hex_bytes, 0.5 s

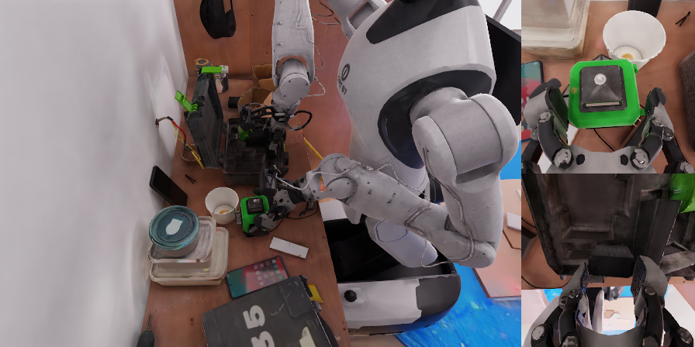R 36 673 724, -23 97 4, -7 -6 100, 56. L -11 704 478, -86 50 -6, -7 0 100, 98. Camera 790, 0 76 66, 100 0 0

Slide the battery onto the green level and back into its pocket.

8277DF81F82A8578179E77CC7CC79F6CC8038B6659
